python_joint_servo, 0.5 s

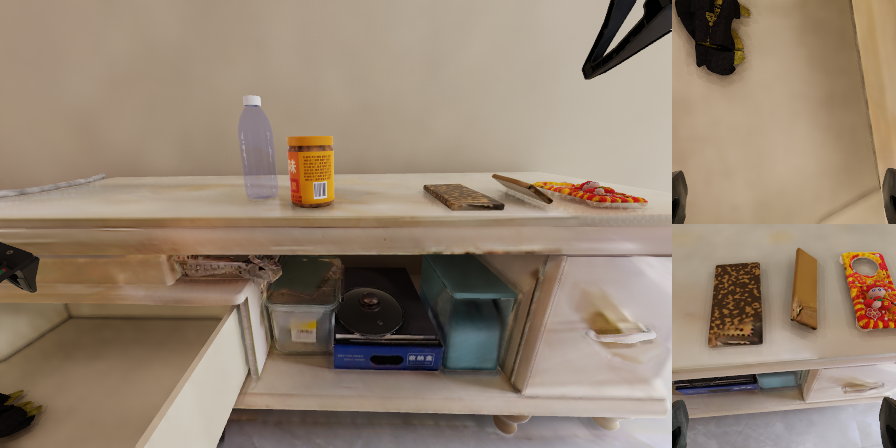R joints -14 56 64 -44 -8 -6, 296 -269 167, 81 -6 -59, -7 -100 0, 97. L joints 40 93 42 -8 4 -43, 286 442 -96, 45 28 -85, 89 -20 40, 97. Camera 54 -6 105, 95 3 -32, 3 -100 -2
right.servo_j([-0.243, 0.977, 1.117, -0.775, -0.136, -0.103])
right.gripper.move(0.097)
left.servo_j([0.698, 1.621, 0.739, -0.135, 0.071, -0.753])
left.gripper.move(0.097)

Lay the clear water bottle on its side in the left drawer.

right.gripper.move(0.098)
left.servo_j([0.592, 1.296, 0.658, -0.205, 0.203, -0.458])
left.gripper.move(0.098)
